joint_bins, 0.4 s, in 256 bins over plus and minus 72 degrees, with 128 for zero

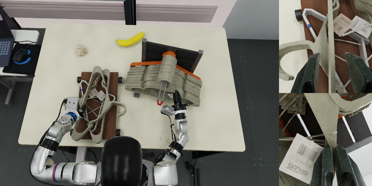R joints -19 -4 -38 12 -62 -40 9, 373 -219 172, 97 15 18, -10 -45 89, 4. L joints -10 72 -5 -16 -79 41 9, 316 240 135, 76 -16 -63, -20 -98 1, 35. Camera -11 -45 1102, 38 0 -93, 1 -100 0

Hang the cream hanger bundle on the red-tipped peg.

128 128 128 128 128 128 128 105 126 125 125 130 131 128 128 0
